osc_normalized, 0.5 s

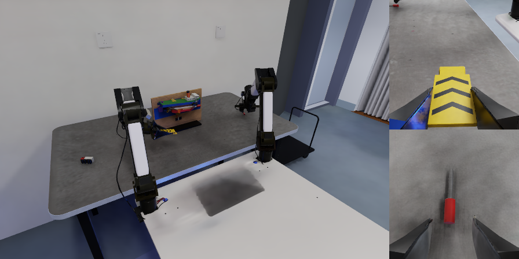R 428 -550 34, 53 -33 -78, -53 -85 0, 34. L 313 89 118, -17 -92 -34, -98 19 -2, 34. Camera -577 430 666, 75 -43 -49, -50 -87 0

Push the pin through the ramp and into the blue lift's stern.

[0.050, -0.029, -0.076, -0.002, -0.002, -0.014, 0.24, 0.000, 0.000, 0.000, 0.000, 0.000, 0.000, 1.00]
